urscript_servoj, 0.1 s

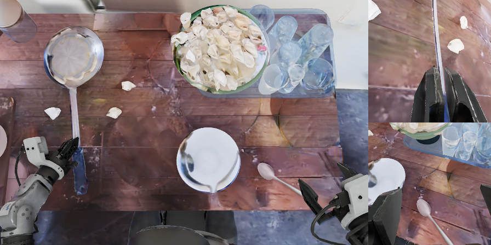R joints 38 -61 -98 -35 71 80 52, 165 -277 244, 74 33 -58, 38 -92 -3, 80. L joints 24 64 29 -11 -93 39 -7, 257 275 63, 79 -32 -53, 3 -84 54, 7. Camera 150 -7 865, 19 0 -98, 0 -100 0
servoj([0.6660, -1.0712, -1.7079, -0.6029, 1.2445, 1.3941, 0.9135]) # right
rq_move(0) # right
servoj([0.4217, 1.1103, 0.5087, -0.1913, -1.6229, 0.6886, -0.1274]) # left
rq_move(234) # left

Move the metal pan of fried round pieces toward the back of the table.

servoj([0.3893, 1.1104, 0.5004, -0.1924, -1.6165, 0.6717, -0.1353]) # left
rq_move(255) # left
